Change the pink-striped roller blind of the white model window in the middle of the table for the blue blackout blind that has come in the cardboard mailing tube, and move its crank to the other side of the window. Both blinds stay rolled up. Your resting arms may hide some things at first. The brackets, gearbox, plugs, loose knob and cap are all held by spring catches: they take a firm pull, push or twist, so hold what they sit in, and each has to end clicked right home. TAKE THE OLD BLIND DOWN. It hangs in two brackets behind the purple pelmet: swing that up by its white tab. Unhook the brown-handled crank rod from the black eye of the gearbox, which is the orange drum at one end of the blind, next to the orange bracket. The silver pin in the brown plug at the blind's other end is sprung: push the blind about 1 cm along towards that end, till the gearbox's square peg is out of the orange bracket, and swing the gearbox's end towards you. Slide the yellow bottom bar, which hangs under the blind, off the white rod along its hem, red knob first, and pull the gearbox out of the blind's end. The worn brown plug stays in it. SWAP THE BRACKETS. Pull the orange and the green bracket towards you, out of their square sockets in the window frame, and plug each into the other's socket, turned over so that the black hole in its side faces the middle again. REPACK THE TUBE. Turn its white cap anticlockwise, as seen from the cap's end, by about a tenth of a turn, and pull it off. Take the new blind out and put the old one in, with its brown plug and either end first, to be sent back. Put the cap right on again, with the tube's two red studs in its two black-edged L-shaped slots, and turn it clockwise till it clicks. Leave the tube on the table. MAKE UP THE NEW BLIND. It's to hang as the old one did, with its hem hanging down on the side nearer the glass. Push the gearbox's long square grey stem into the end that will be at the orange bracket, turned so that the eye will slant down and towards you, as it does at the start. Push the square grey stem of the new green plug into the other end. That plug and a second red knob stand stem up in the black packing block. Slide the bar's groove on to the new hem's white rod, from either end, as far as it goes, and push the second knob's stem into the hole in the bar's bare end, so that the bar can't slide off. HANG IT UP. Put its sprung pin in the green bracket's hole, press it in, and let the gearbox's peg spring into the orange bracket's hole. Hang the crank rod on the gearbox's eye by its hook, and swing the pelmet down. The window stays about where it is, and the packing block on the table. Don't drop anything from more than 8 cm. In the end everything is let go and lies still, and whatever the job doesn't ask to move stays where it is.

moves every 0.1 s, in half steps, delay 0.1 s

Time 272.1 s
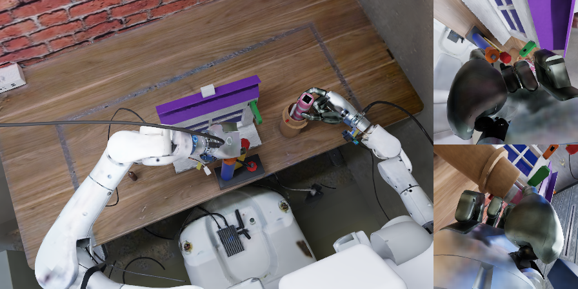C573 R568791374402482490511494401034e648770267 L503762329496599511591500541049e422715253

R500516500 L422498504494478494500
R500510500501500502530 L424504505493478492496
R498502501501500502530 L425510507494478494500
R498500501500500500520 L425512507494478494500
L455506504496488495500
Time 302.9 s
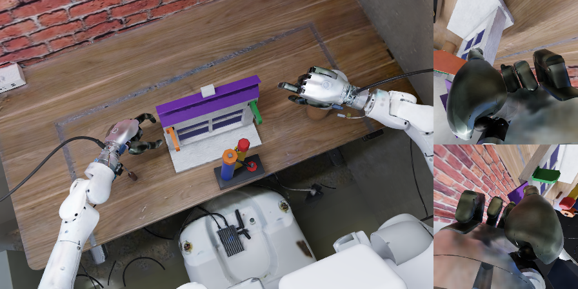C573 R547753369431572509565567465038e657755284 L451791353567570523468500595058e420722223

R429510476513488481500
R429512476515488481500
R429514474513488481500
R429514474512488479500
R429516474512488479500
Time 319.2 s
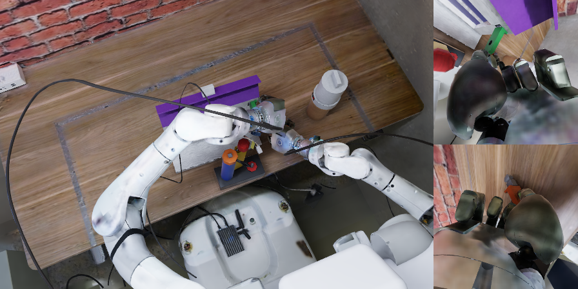C573 R560833367513591539594501467013e651764278 L533771356488593535595500532035e444732281

R499502498499500498517
hold
hold
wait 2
R496472487
R491442473
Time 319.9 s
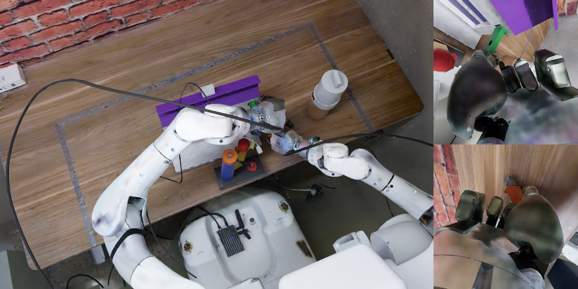C573 R560832366514591538594499466032e651765277 L533771356488593535595500532035e444732281

R489428478494504508500
R493432485487512512500
R499442504484520516500
R497450516481520519500
R498456526479522521507
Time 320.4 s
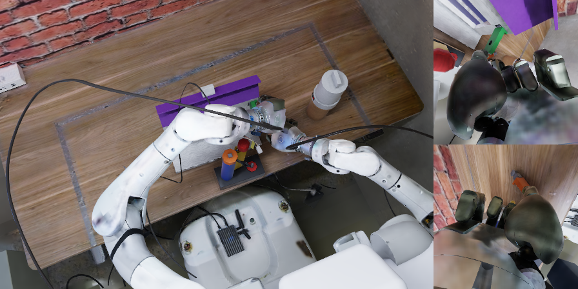C573 R557819361508596526590504458032e652764277 L533771356488593535595500532035e444732281

R501460531479522519507
R500464532477522520508
R496462533477522520506
R492464534477524520507
R489464533478524522506
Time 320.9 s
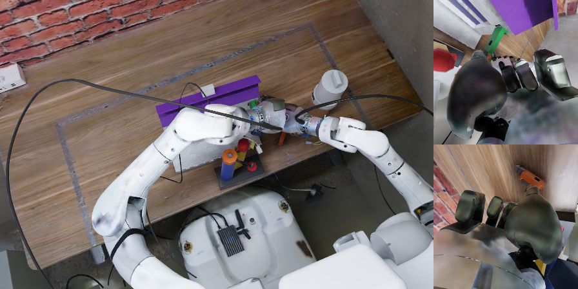C573 R556810366492600504579508440043e647768282 L533771356488593535595500532035e444732281

R485466532478522522508
R484466530479522519506
R480468529478526517507
R474470525478526516506
R469470522478526517507
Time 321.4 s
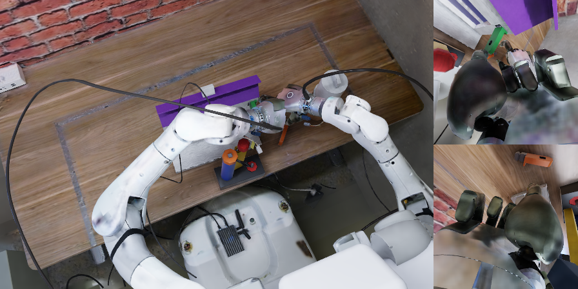C573 R552801373474596487563506422055e640772288 L533771356488593535595500532035e444732281

R467470521478526517505
R465474522479526519500e471508522
R463474522482524523500e478506517
R470480518486520523500
R473484515488514523500
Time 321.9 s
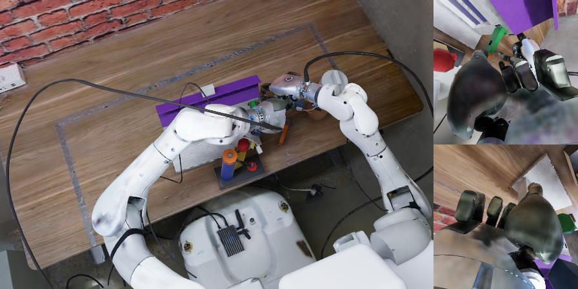C573 R544795378454586478543500410060e631775293 L533771356488593535595500532035e444732281

R481488512491512518500
R492492513495508510500
R490492509497504509500e503498503
R490492509495504512500e504498501
R492496509495504512500
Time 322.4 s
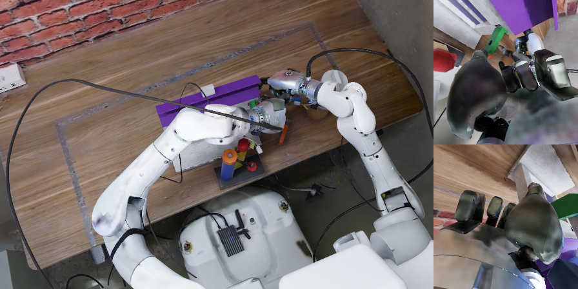C573 R539792381441578477536500407060e628777292 L533771356488593535595500532035e444732281

R491496511496506514500
R490496509496506514500
R494496506497504509500
R499500504
hold
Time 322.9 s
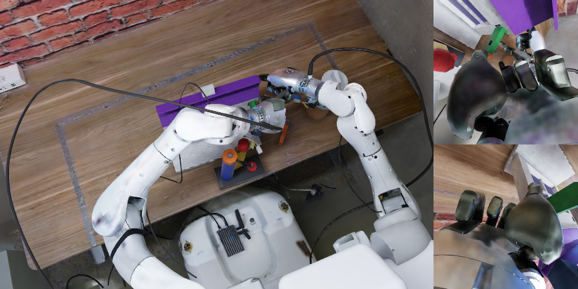C573 R537791382434571477533500406060e626778291 L533771356488593535595500532035e444733280

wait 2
R491512497 L499514504502498499500
R479524492 L497528509
R475530487 L498532507500498500500
R477528488 L496528508501498502500
R483522493 L500522506
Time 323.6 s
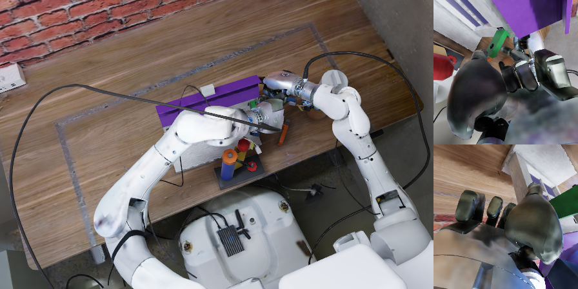C573 R533794381433571477533501406060e625779290 L532776358487592537594500533035e444735280

R490514495 L503512503
R492510496 L501510502502498499500
R491512497 L499510503
R490514495 L499512503
R490514495 L495512506
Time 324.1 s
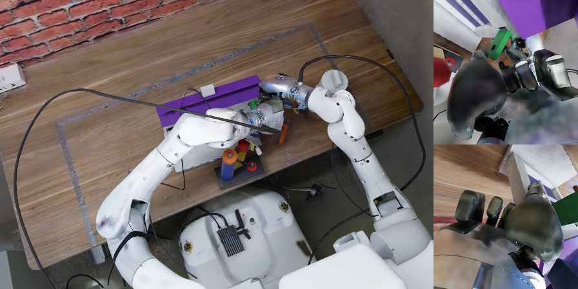C573 R530797380433570477533500406060e624780289 L533779359487592538594500534035e445737279

R491514497 L497514505501498502500
R492512496 L499512503
R495508497 L500506500500500500466
R497504499 L500500500500500500466
L501498502500498500493
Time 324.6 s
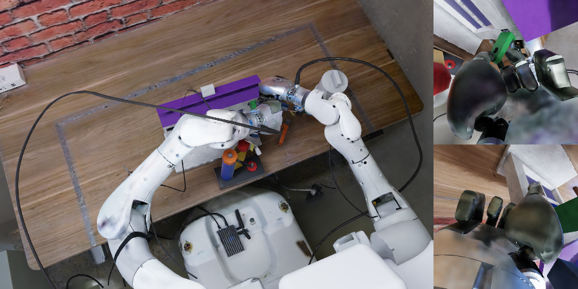C573 R529799379433570477533500406060e623780288 L532781360485591538594501534010e445738279

L500498500500498500493
L500498500500500500493
R500500500500500500460
R500500500500500500460
R500500500500500500466
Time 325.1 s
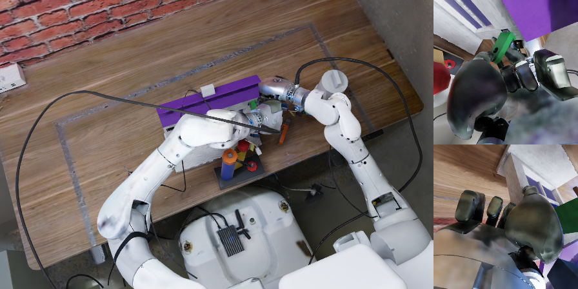C573 R529800379433571477533500406036e623780288 L532781360485591538594501535010e445738279

R500500500500500500469
R500500500500500500468
R500500500500500500468
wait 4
L504500492
L506500486
L506502486
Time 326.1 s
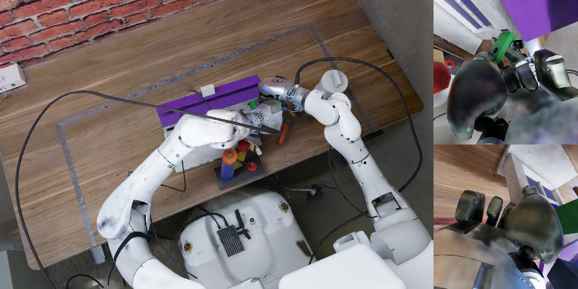C573 R529800379433571477533500406036e623780288 L532781360485591538594501535010e445738279

L507502483
L507502481500496500493
L506504486
L504504486502496499493
L502504487503494501493
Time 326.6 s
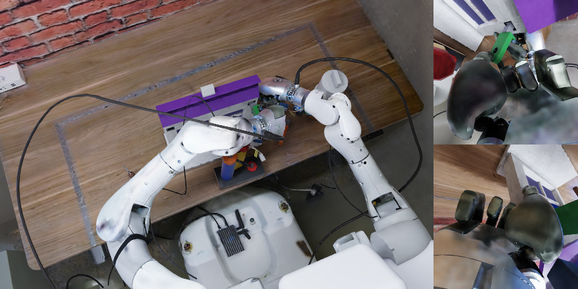C573 R529800379433571477533500406036e623780288 L534781356485591538593500536010e444740277

L502504487
L502504487
L501506485501496502493
L501506485
L501506489
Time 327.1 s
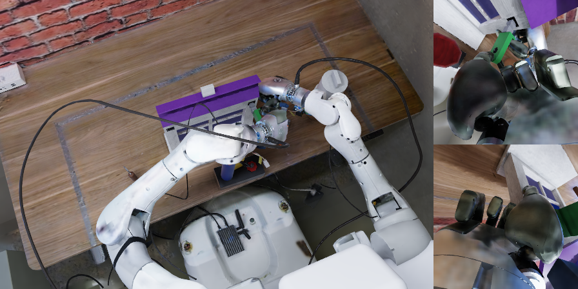C573 R529800379433571477533500406036e623780288 L535780353483590539592501539010e444742275

L497506497
L496506501
L496506501
L496504501
L496504501
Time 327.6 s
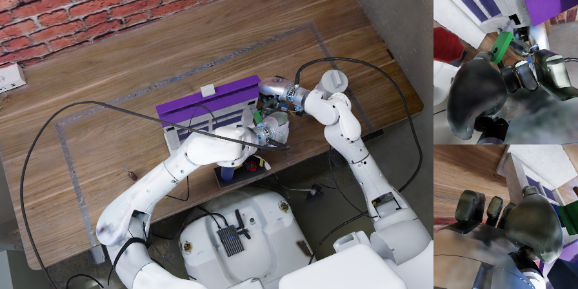C573 R529800379433571477533500406036e623780288 L535781352483590539592501539010e444742275

hold
hold
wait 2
R500500500500500500530 L509492476502500493493
R500500500500500500530 L516486451505498484493
R500500500500500500522 L511466450505500471493
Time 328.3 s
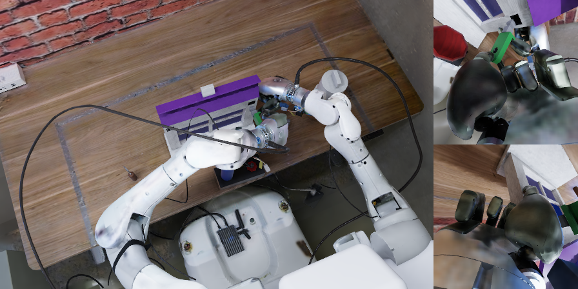C573 R529800379433571477533500406056e623780288 L536780348487591540591496540010e441744269

L502450460506500465493
R521480506 L483440478507498464493
R540458514 L477442480507500462493
R556438524507502502500 L467448488507498464493
R556430524510502505500 L461454489507498464493
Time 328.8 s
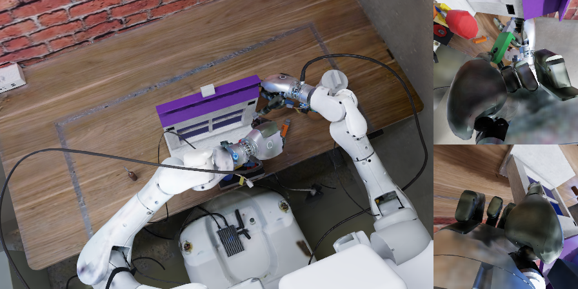C573 R533795381433570477533500406060e625779289 L535767341515588545586466538010e433747252

R545430517518504511500 L460460487506498467493
R534428514526506515500 L458468488507498468493
R520450504518504511500 L470478493505498477493
R513450500519504513500 L466480492505498477493
R508436499527506519500 L460468487507498468493
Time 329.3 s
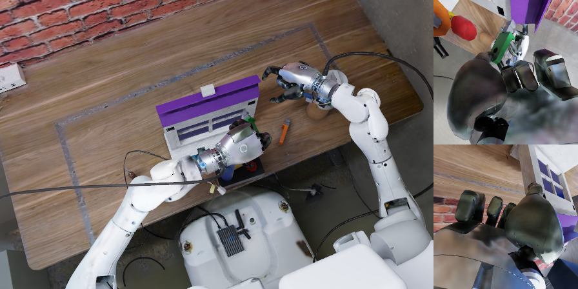C573 R542779385425566490528518406060e629779284 L527758338538578550573442535010e427746234

R504430492529508520493 L452470488507496464493
R501434489529510518493 L452474488507496464493
R495434485531508517494e501506445 L454474487508498466493
R490436480531506517500e500504448 L454472487508498466493
R485440473531506517500 L457466491507496464493e513518462
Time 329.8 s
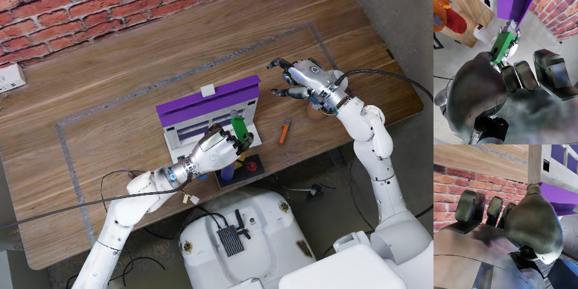C573 R541761384415551512516547413053e628782271 L516748335559557556550419530010e427744219

R481442468531504517500 L459462490507496464493e517526467
R475444462531502517493 L466450492509496463493
R472444459531500517492 L469444495509496463493
R467448450530496516493 L473436496509496462493
R463450444530496516500 L476432497509496462493
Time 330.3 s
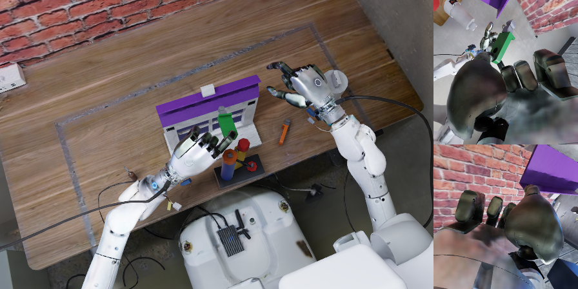C573 R536746376409531528503572431042e624783259 L507736333572531562521405524010e430749213

R462458441530492514500 L487458498506498479493
R462464439526488510500 L496486499502500493493e515524500
R472480459517492507500 L498494501e515524500
R471484457517490507500 L498496501
R466482446521486508500 L498496501
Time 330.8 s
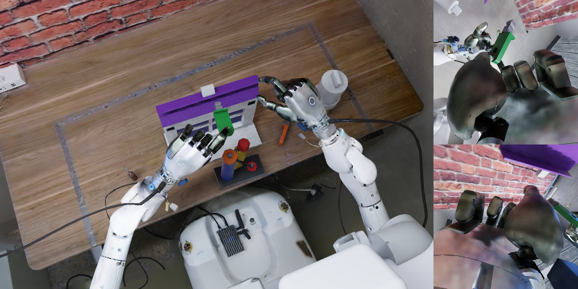C573 R528736363405514527499586449039e622783254 L505729332575520563508403521010e434754212

R470488451519488507500
R470492451517488507500
R467492448519488507500 Le512516498
R468496452516488505500e507500508 Le515520500
R480498471509492503500e509498510
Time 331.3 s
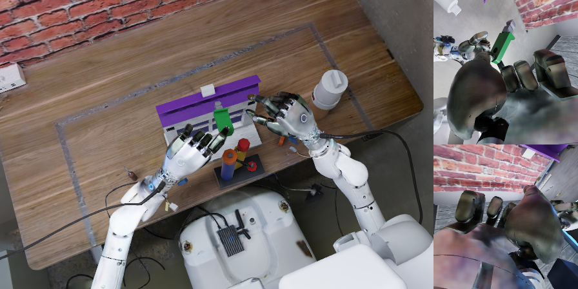C573 R520732349402502518496594467039e622783254 L505729332575519563508403521010e435756212

R484500476508494504500
R483498474510496505500
R483500474509496503500
R487498479508496504500
R491498484505496503500
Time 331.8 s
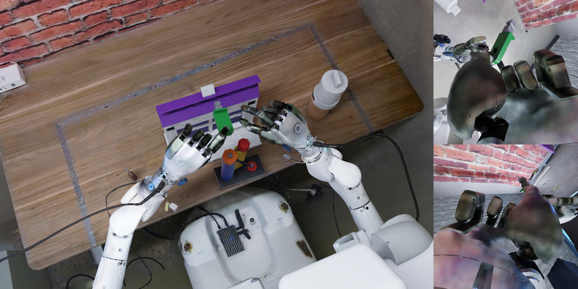C573 R517731344401498515494596473039e622783255 L505729332575519563508403521010e436757212

R489500487503498503500 Le510514499
R491498486505498503500 Le512516498
R491498486505498503500
R491500486505498503500
R493500492
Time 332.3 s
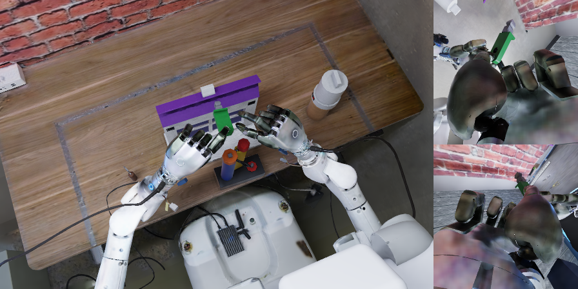C573 R515731340401495514492597478039e621784255 L505729332575519563508403521010e437759212

R497500497
hold
hold
hold
hold
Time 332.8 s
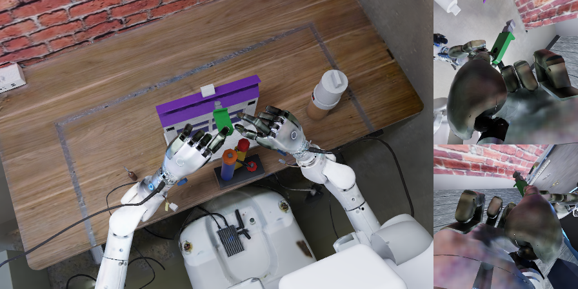C573 R514731340401494513492597478039e620784255 L505729332575519563508403521010e437759212

R484500501
R472500503
R470500503
R482500504
R486500502
R485500505
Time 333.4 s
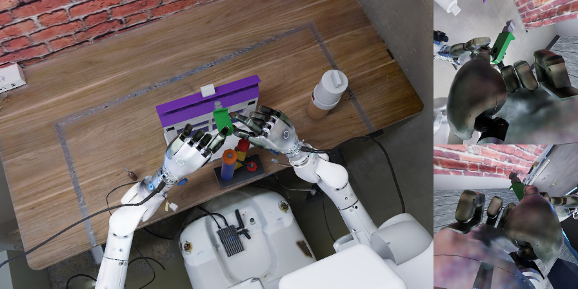C573 R509731340401494513492597478039e616785257 L505729332575519563508403521010e437759212

R484500503
R484500503500502500500
R484500503
R484500503
R490502503
